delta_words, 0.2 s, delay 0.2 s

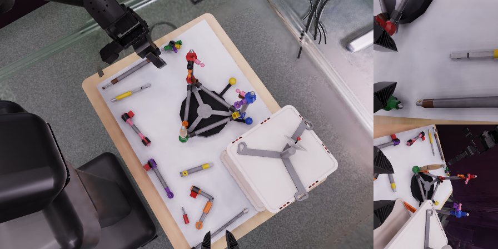R 80 830 -79, -3 46 89, 100 0 4, 39. L -94 1006 497, 41 91 -2, -39 19 90, 46. Camera 1102, 0 97 25, 100 0 0

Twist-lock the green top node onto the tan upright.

R right 0 open 1 L left 2 down 17 away 53 tipnear 3 tipleft 2 open 1
